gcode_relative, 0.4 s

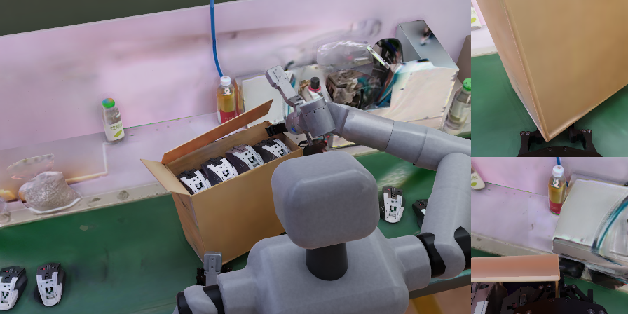R 569 -80 237, 64 20 -74, 29 -96 0, 5. L 318 144 13, 89 -24 -38, -26 -97 0, 37. Camera -497 292 1440, 63 -16 -76, -24 -97 0

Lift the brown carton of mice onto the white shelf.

T1 G91 G1 X0.0 Y0.0 Z0.0 A0.0 B0.0 C0.0 S0.0
T2 G91 G1 X4.3 Y-1.7 Z0.0 A0.0 B0.0 C0.0 S35.9
